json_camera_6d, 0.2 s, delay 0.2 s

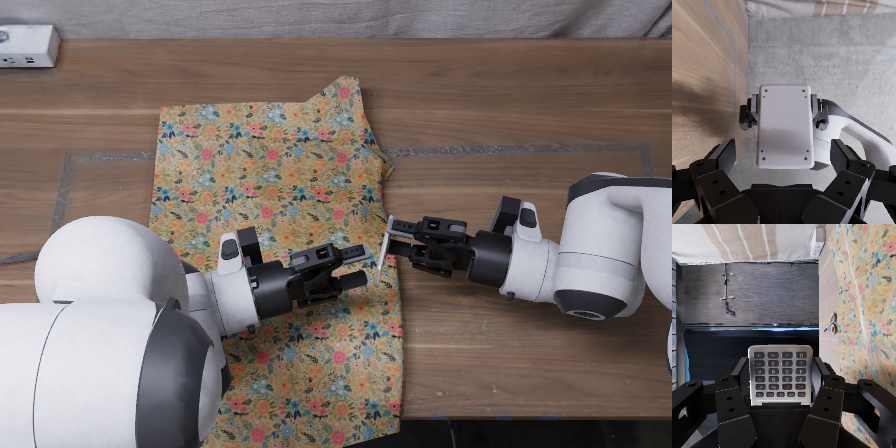R 85 20 1057, -97 -22 11, -1 46 89, 53. L 37 57 1040, 96 -25 12, 0 -46 -89, 83. Camera 1146, 0 -46 -89
{"right": {"position": [0.085, 0.020, 1.057], "rotation": [0.242, -0.861, 0.448, -0.007, 0.460, 0.888], "gripper": 0.053}, "left": {"position": [0.037, 0.057, 1.040], "rotation": [-0.274, -0.854, 0.441, -0.004, -0.458, -0.889], "gripper": 0.083}}

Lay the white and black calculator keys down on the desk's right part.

{"right": {"position": [0.085, 0.020, 1.058], "rotation": [0.243, -0.860, 0.449, -0.008, 0.460, 0.888], "gripper": 0.013}, "left": {"position": [0.054, 0.058, 1.039], "rotation": [-0.266, -0.855, 0.445, -0.008, -0.460, -0.888], "gripper": 0.083}}
